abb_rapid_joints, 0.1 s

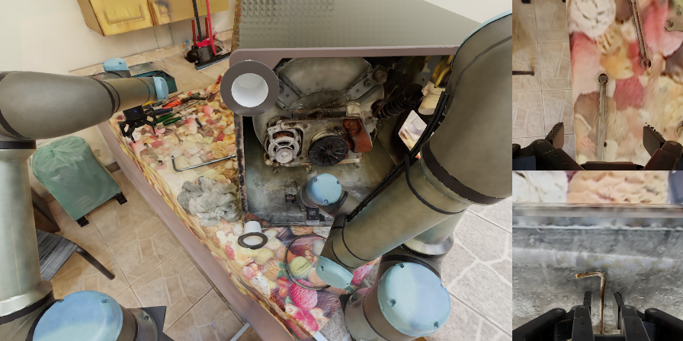R joints -35 -99 -159 7 63 53, 393 -201 21, 53 -2 -85, 4 100 0, 26. L joints 88 -49 72 -112 -90 143, 738 423 80, 0 0 -100, 59 -81 0, 87. Camera -121 2 717, 70 -5 -72, -8 -100 0
T_ROB_R: MoveAbsJ [-35.4,-98.8,-159.4,6.6,63.1,53.3], vmax, fine, tool0;
T_ROB_R: g_MoveTo 25.7;
T_ROB_L: MoveAbsJ [88.3,-49.3,71.9,-112.4,-89.9,142.8], vmax, fine, tool0;
T_ROB_L: g_MoveTo 87.2;

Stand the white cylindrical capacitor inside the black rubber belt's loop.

T_ROB_R: MoveAbsJ [-34.2,-90.2,-158.6,-4.4,61.6,54.8], vmax, fine, tool0;
T_ROB_R: g_MoveTo 27.5;
